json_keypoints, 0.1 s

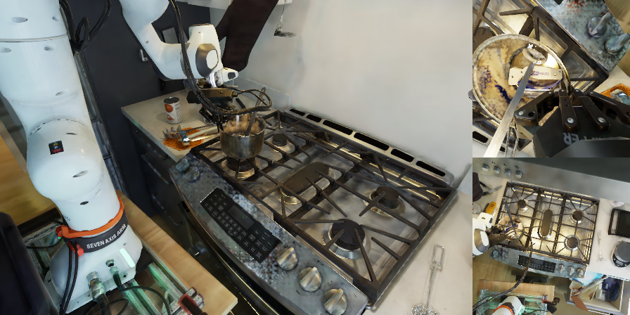R 494 107 152, 7 -10 -99, -53 84 -12, 9. Camera -75 -523 631, 58 57 -59, 69 -73 -2
{"arm": {"points": [486.2, 118.3, 270.8, 502.1, 94.5, 153.4, 486.7, 118.6, 149.9]}}

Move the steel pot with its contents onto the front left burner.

{"arm": {"points": [493.1, 138.7, 266.7, 508.0, 117.2, 149.2, 496.8, 134.3, 146.4]}}
